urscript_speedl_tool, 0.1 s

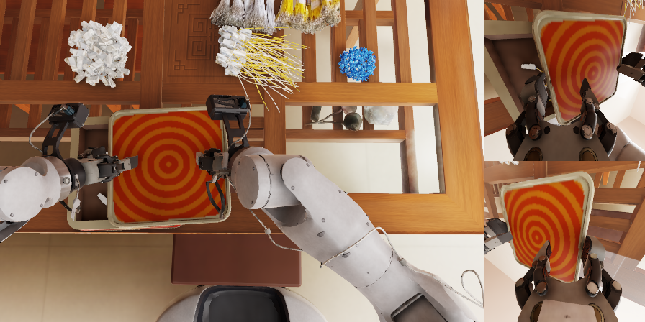R -55 794 180, -43 84 34, 90 41 13, 62. L -239 787 169, 41 83 37, 91 -42 -7, 62. Camera 878, 0 98 21, 100 0 0

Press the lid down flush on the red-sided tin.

speedl(in_tool([0.004, -0.172, 0.078, -0.02, 0.10, -0.10]), a=5) # right
rq_move(128) # right
speedl(in_tool([0.011, -0.171, -0.086, 0.00, 0.00, 0.00]), a=5) # left
rq_move(127) # left
